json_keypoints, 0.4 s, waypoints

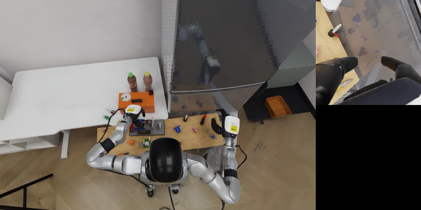R 281 -314 220, 77 38 -51, 63 -35 69, 44, tips -19 95 190, -20 152 199, -18 101 111, -38 101 107, -57 105 101. L 306 111 128, -4 -48 -88, 100 -8 0, 41, tips 10 94 193, 12 151 197, 12 102 112, 31 108 109, 50 113 101. Camera -112 24 1120, 46 -1 -89, -3 -100 -1
{"right": {"points": [188.2, -359.8, 281.4, 260.4, -302.8, 198.1, 300.8, -325.3, 242.1], "thumb": [-18.7, 94.7, 190.4], "index": [-19.8, 151.5, 198.7], "middle": [-18.4, 100.5, 111.1], "ring": [-37.5, 101.2, 107.3], "little": [-56.8, 105.5, 101.3]}, "left": {"points": [310.4, 168.5, 232.9, 336.5, 108.1, 127.9, 275.3, 113.3, 127.7], "thumb": [10.0, 93.5, 192.7], "index": [11.5, 150.6, 197.4], "middle": [12.3, 102.0, 112.1], "ring": [31.4, 108.0, 109.2], "little": [49.5, 113.1, 101.0]}}

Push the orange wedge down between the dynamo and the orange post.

{"right": {"points": [188.4, -360.1, 281.4, 258.5, -301.9, 195.9, 302.7, -326.4, 243.9], "thumb": [-18.7, 94.8, 190.4], "index": [-19.7, 150.8, 198.5]}, "left": {"points": [221.5, 247.7, 220.4, 247.4, 184.0, 116.2, 178.5, 191.0, 117.8], "thumb": [10.0, 93.6, 192.7], "index": [11.5, 150.1, 197.2]}}
